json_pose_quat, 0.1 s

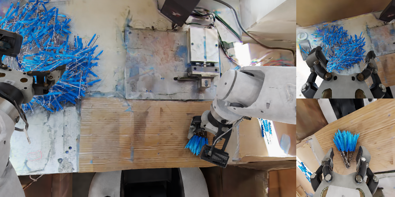R 264 -86 21, -48 7 -88, 38 92 -13, 74. L 452 359 199, 78 -18 -60, -23 -97 -1, 120. Camera 298 200 722, 12 -17 -98, -2 -99 17
{"right": {"position": [0.264, -0.086, 0.021], "rotation": [0.248, -0.203, -0.947, 0.016], "gripper": 0.074}, "left": {"position": [0.452, 0.359, 0.199], "rotation": [0.048, 0.888, -0.105, 0.445], "gripper": 0.120}}

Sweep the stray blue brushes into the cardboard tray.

{"right": {"position": [0.263, -0.086, 0.026], "rotation": [0.248, -0.203, -0.947, 0.015], "gripper": 0.075}}
